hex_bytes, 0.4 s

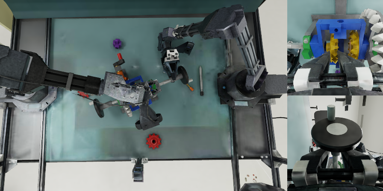R 137 707 194, 14 -14 -98, -3 -99 14, 23. L -6 670 125, 1 98 22, -93 9 -35, 13. Camera 797, 2 99 16, 100 -2 0

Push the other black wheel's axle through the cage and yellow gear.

78A7F8810800800800AE7800800800800800800FFF
